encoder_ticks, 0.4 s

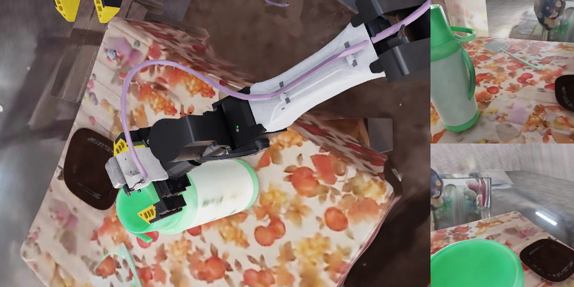R joints 143 101 87 17 -6 -4, -459 92 192, -86 51 4, 52 85 7, 94. L joints 120 75 70 -36 -80 -40, -280 391 148, -92 -37 -12, -38 93 -1, 94. Camera -107 -298 711, -33 46 -83, 43 -71 -56
3678,3193,3035,2236,1982,2005,94,3408,2903,2840,1636,1137,1588,94

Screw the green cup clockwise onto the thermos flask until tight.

3667,3036,2850,2265,1921,2050,94,3408,2903,2840,1636,1137,1588,94
